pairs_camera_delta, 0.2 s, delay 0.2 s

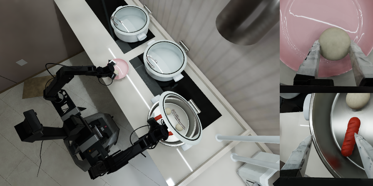R 112 160 861, 26 -52 81, 58 76 30, 72. L -199 -165 1074, 38 -18 91, 76 62 -20, 42. Camera 1009, 0 -31 -95

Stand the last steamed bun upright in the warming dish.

R: position x=-42 y=-7 z=-27 rotation rx=+5.2 ry=-15.9 rz=+5.5 grip=+1 | L: position x=+10 y=+15 z=-62 rotation rx=-0.5 ry=+11.6 rz=+1.2 grip=-8
